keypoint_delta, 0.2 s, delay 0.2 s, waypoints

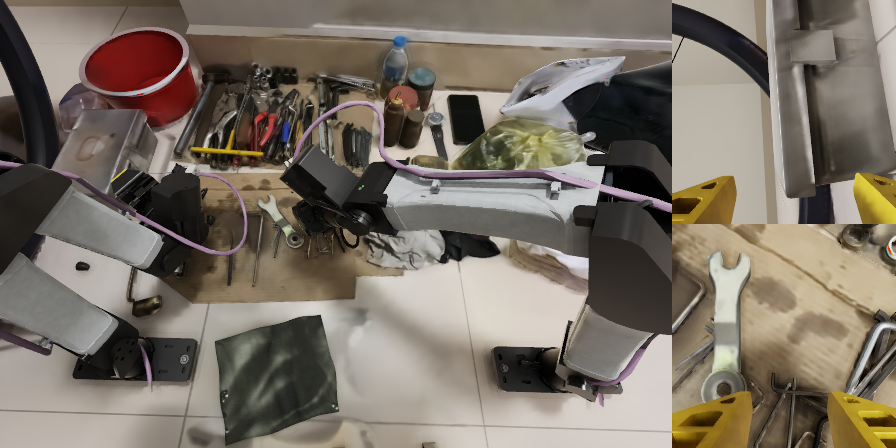R -46 527 302, -34 82 47, 81 0 58, 38. L -403 517 342, -80 13 59, 13 99 -5, 60. Camera 617, -1 89 46, 100 1 0

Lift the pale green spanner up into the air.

R475511500501497507494496502 L496504506496497499497488492
